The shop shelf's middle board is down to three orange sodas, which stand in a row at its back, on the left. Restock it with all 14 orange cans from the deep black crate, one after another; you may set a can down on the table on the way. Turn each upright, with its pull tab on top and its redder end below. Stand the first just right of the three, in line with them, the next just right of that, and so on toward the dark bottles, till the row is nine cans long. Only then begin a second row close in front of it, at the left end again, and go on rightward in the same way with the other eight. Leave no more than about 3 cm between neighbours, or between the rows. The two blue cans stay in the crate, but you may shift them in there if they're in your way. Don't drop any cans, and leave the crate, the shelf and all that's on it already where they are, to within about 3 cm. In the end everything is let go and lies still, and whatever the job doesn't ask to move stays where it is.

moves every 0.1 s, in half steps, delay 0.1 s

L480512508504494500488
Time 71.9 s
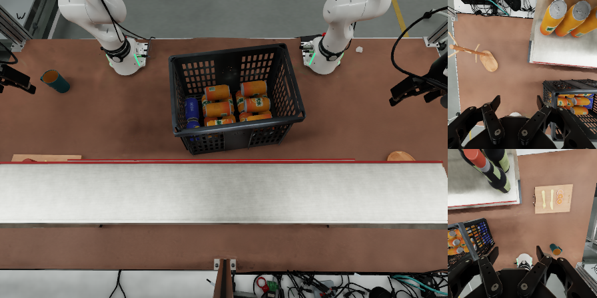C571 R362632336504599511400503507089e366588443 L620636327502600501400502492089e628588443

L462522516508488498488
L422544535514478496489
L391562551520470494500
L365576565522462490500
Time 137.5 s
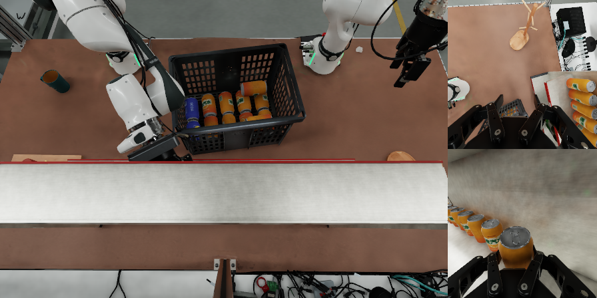C571 R471662267544543421413499451067e392608410 L620638348507597476475479406077e642591480

R549512449
R542504460
R536498470
R530492478
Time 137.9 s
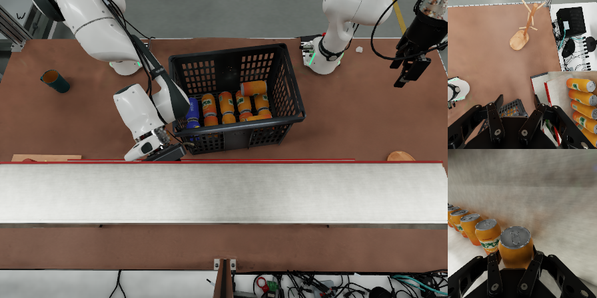C571 R474666263544543421413499451067e395612406 L620638348507597476475479406077e642591480

R526490484
R524490486
R524490488
R522492488
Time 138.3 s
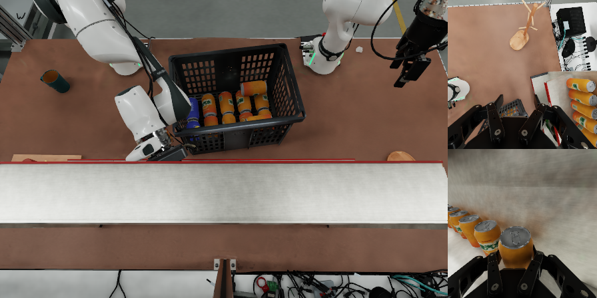C571 R476665262544542421413499451067e396614405 L620638348507597476475479406077e642591480

R516496490
R508500492
R500500494
R496500498
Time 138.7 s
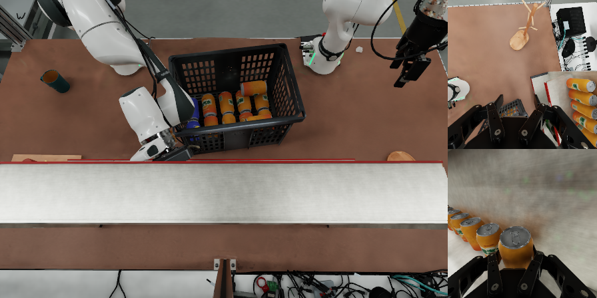C571 R479665260544541420413500451067e398615404 L620638348507597476475479406077e642591480

R494498500
R496498504
R498498504
R498498504
R498498504
R498498504
R498498504
R498498504
R504512504
R512524502
R512532502
R510536502
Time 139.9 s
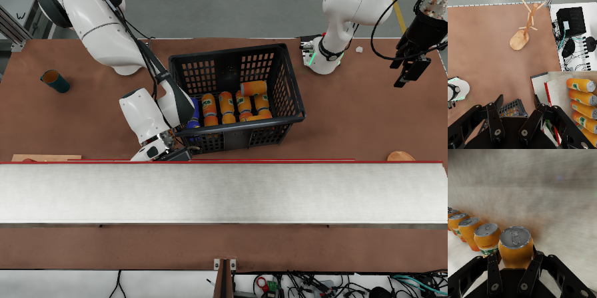C571 R479666260544541420413500451067e398616404 L620638348507597476475479406077e642591480

R508532500
R504524498
R504514498
R504508498
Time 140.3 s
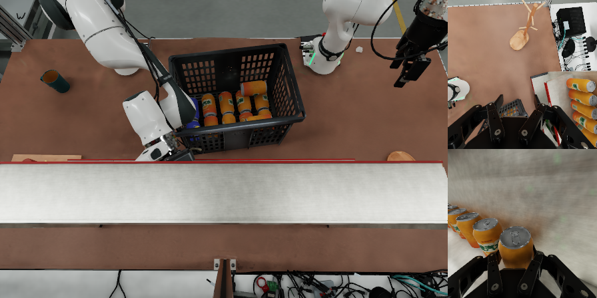C571 R479669260544542421413500451067e399617403 L620638348507597476475479406077e642591480

R504506498
R504504498
R504504498
R504506500
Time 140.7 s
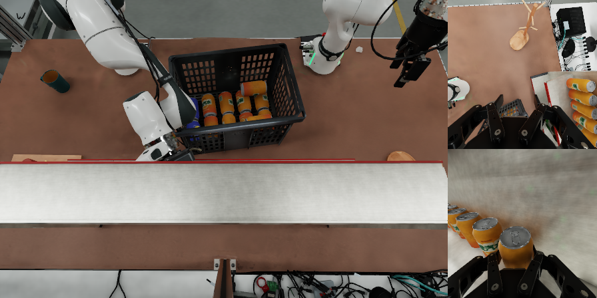C571 R479669260544542421413500451067e399617403 L620638348507597476475479406077e642591480

R502506500498500498521
R500504498500500500521
R498504498500500500521
R500506500502500500514
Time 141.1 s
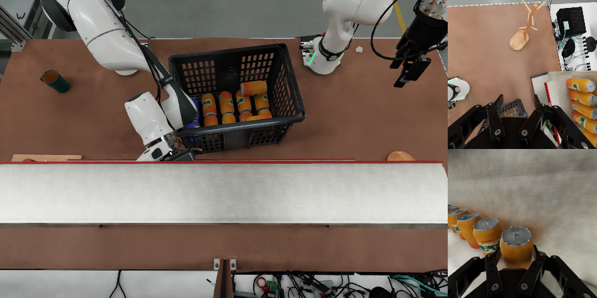C571 R480669260544540420413500452081e399618403 L620638348507597476475479406077e642591480

R498508500
R498508500
R498510500
R498508500
R498508500
R498508500
R498506500
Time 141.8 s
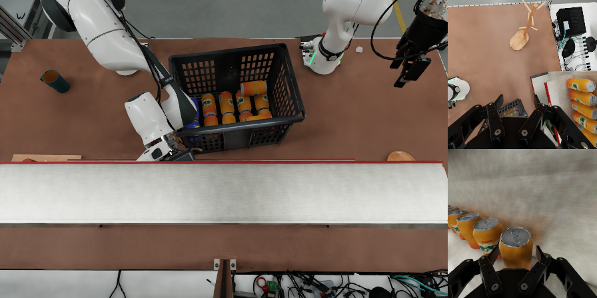C571 R480669260544540420412500452088e399618403 L620638348507597476475479406077e642591480

R496500508
R492496518
R488492526
R484488534
R478482542
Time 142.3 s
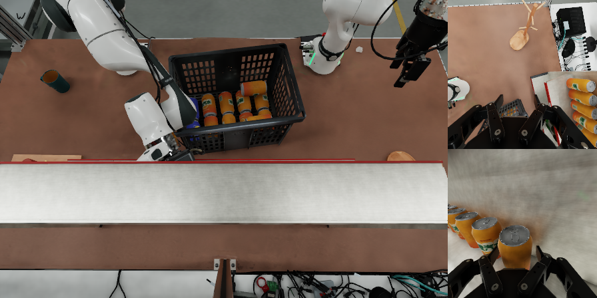C571 R479670260544541420412500452088e399618403 L620638348507597476475479406077e642591480

R475476548
R469468560
R463460570
R459452602500496504500
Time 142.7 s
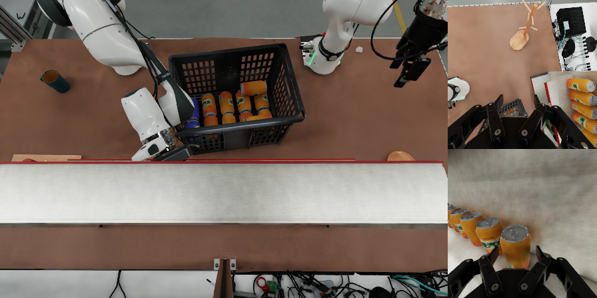C571 R477668263544541420412501452088e397614406 L620638348507597476475479406077e642591480

R457444630500492506500
R474454670500480514500
R488464700498470524500
R506486718496460536490
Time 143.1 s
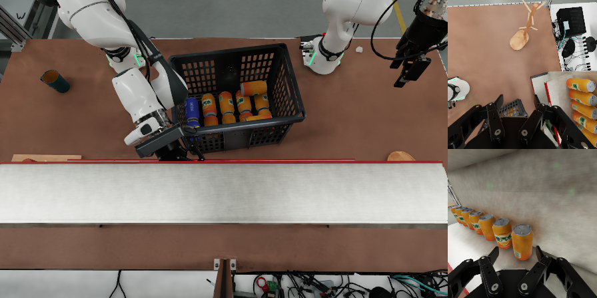C571 R475661277547542422415500448088e391604414 L620638348507597476475479406077e642591480

R518504726494456544490
R530526722491450558490
R536536716489448570500
R542548704487448578500
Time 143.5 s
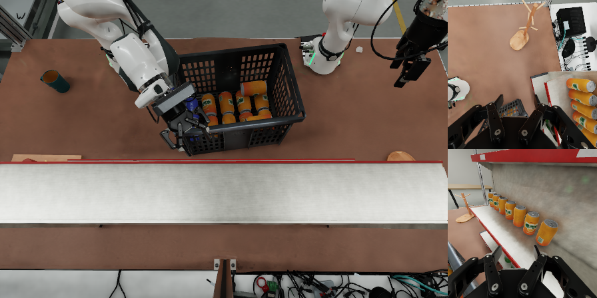C571 R483660307555550433431482430078e383594429 L620638348507597476475479406077e642591480

R546552696485446584500
R552560679483450582500
R562566669483452580500
R574578651485456570500
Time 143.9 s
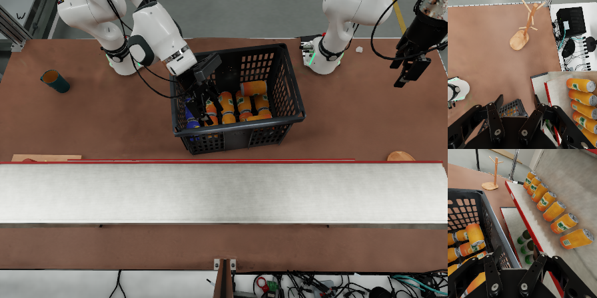C571 R494670336548569445466457416078e382590441 L620638348507597476475479406077e642591480

R585586633487462562500
R601600603493466548500
R617618579498470536500
R624634545508476520500
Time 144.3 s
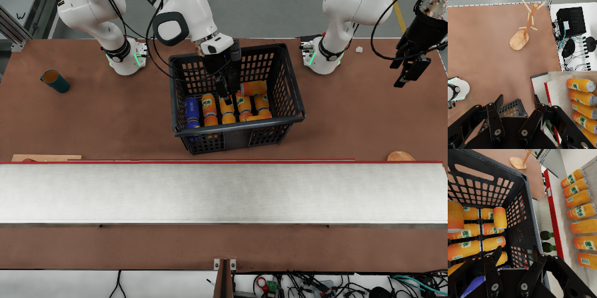C571 R506683359534579449498447415078e387591441 L620638348507597476475479406077e642591480

R628644521514480510500
R612632499516486504500
R598614485514490500500
R576586481508494498500
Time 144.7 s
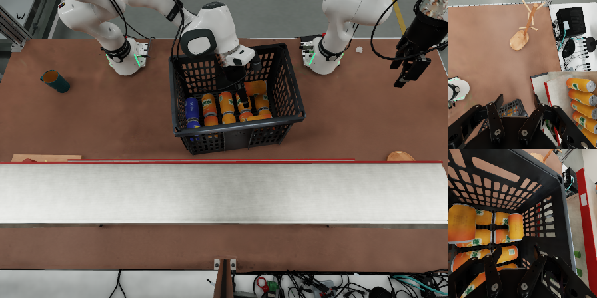C571 R523705365533586461510456411078e398601425 L620638348507597476475479406077e642591480

R562562483504494496500
R550540489500494496500
R544528494498494496500
R534514496496494496500
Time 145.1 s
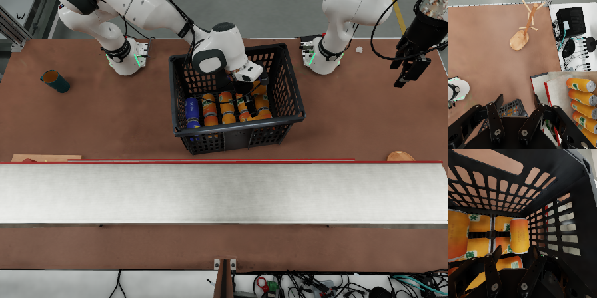C571 R529714363534588465509460409078e404609417 L620638348507597476475479406077e642591480

R526506498496494496500
R518500498494494498500
R514498498494494498500
R514498500494494498500
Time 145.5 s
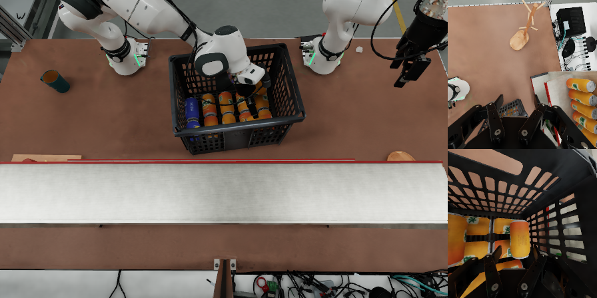C571 R531715363534588466509461408078e405611415 L620638348507597476475479406077e642591480

R512498500494494498500
R512500502494494498500
R508500500
R504502500
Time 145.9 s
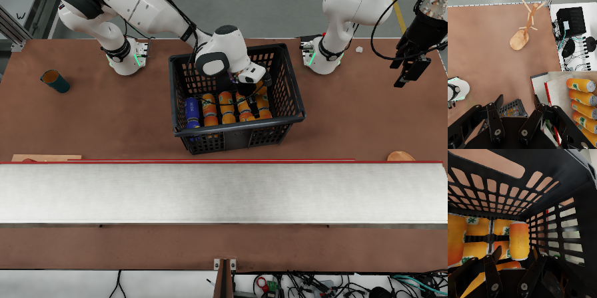C571 R532715363536586465512458410078e406611415 L620638348507597476475479406077e642591480

hold
hold
hold
hold
